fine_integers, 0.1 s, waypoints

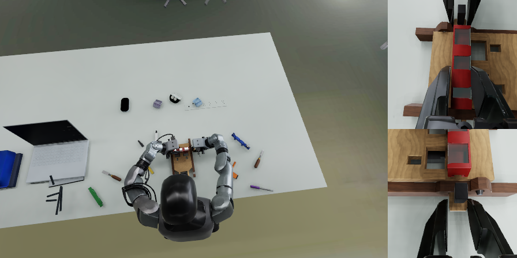R 329 -59 20, -5 70 -71, 100 7 0, 20. L 321 32 48, 6 -71 -70, -100 -7 -1, 21. Camera 24 -35 1083, 38 -3 -93, -7 -100 0
32882,-5863,2001,-16936,-18170,-6884,1983,32125,3189,4847,18244,-17017,7762,2092

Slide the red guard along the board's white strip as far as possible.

32942,-5817,2023,-16847,-18273,-6846,0,32129,3119,4848,18165,-17054,7795,3440
